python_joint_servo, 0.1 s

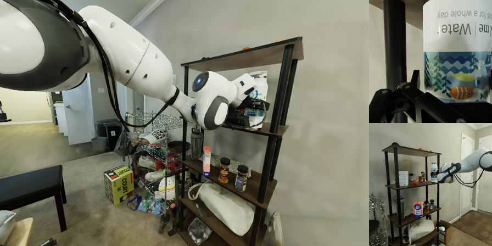R joints -15 40 5 -77 1 194 -3, 907 -189 94, 95 -18 -24, 19 98 -1, 88. Camera 289 -379 124, 67 71 -20, 73 -68 5
arm.servo_j([-0.260, 0.700, 0.081, -1.346, 0.019, 3.385, -0.047])
arm.gripper.move(0.088)

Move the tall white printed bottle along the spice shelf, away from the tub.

arm.servo_j([-0.281, 0.531, 0.096, -1.595, 0.017, 3.435, -0.042])
